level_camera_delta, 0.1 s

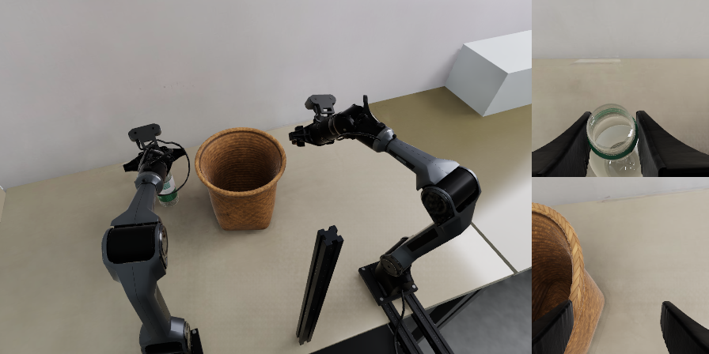R 116 663 739, -37 75 55, 92 21 33, 64. L -321 712 712, -32 61 73, 91 0 40, 31. Camera 948, 0 75 67, 100 -1 0

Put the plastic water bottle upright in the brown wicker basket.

R500500500500500500501 L500487495500499499491
